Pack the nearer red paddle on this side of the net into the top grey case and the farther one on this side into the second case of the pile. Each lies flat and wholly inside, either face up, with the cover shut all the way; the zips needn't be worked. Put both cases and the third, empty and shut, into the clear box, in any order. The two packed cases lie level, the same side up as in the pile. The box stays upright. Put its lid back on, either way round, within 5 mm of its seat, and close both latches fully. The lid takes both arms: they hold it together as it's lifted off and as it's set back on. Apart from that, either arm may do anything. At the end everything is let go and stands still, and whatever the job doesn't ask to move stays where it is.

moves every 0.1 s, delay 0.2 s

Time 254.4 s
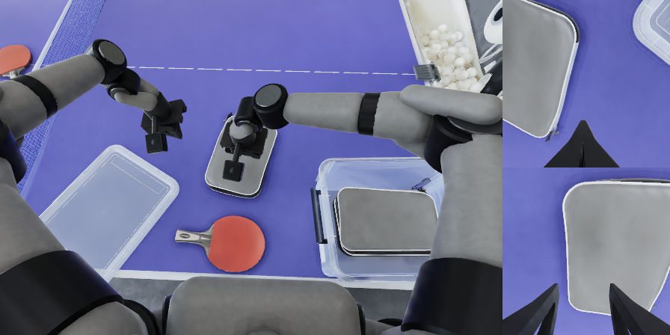C565 R499657330510599503404509525046e568570291 L453653342524597493403524495000e423564281

R498487498499499505500
R497487498499498505500
R497488499500498505500
R497488500500499505500
R497489499500499504500
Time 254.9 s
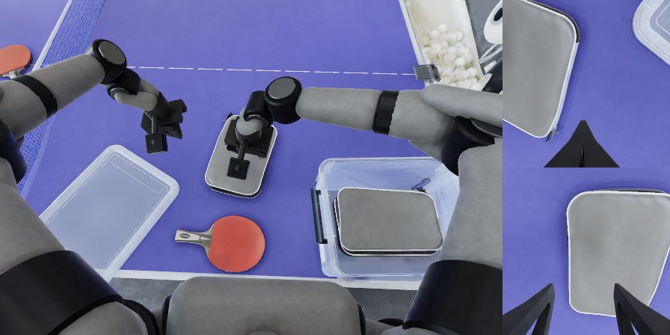C565 R500653328504600500403504525050e572568288 L453653342524597493403524495000e423564281

R496491501501499503500
R495493501
R495493501
R495494501
R495494501
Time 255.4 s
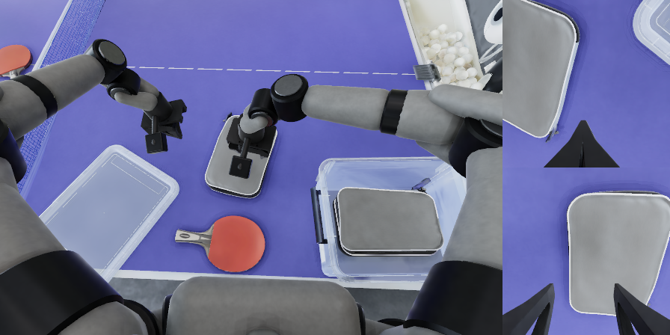C565 R501652328502600499403502525050e574568287 L453653342524597493403524495000e423564281

R496495501
R498497501
hold
hold
hold
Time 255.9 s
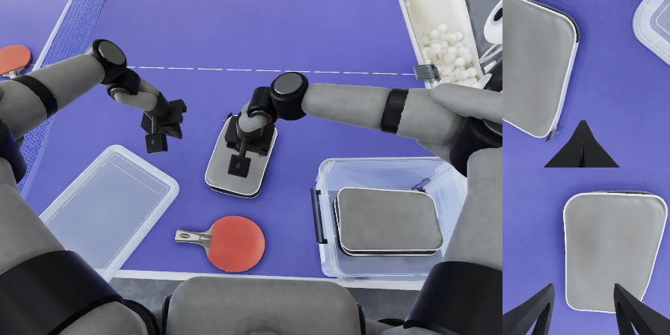C565 R499650328500600500403500524050e574567287 L453653342524597493403524495000e423564281

R508512504500500499484 L507513504
R516524508500500498484 L513526508
R523532511499501497491 L516536510
R518524507498501497500 L514526507
R515522507499500498484 L513524508
